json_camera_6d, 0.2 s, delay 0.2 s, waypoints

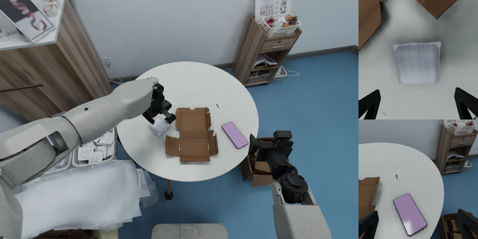R 317 65 661, 2 -61 79, 100 2 -2, 89. L -102 -12 864, -1 51 86, -70 61 -37, 84. Base. Camera 834, 0 -52 -85
{"right": {"position": [0.317, 0.065, 0.661], "rotation": [0.002, -0.790, -0.613, 1.000, 0.016, -0.018], "gripper": 0.089}, "left": {"position": [-0.102, -0.012, 0.864], "rotation": [0.718, 0.599, -0.354, -0.696, 0.613, -0.374], "gripper": 0.084}, "base": [0.000, 0.000, 0.000]}

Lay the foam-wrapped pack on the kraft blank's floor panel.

{"right": {"position": [0.317, 0.065, 0.661], "rotation": [0.002, -0.790, -0.613, 1.000, 0.016, -0.018], "gripper": 0.089}, "left": {"position": [-0.113, -0.013, 0.877], "rotation": [0.741, 0.581, -0.335, -0.671, 0.632, -0.388], "gripper": 0.090}, "base": [0.000, 0.000, 0.000]}
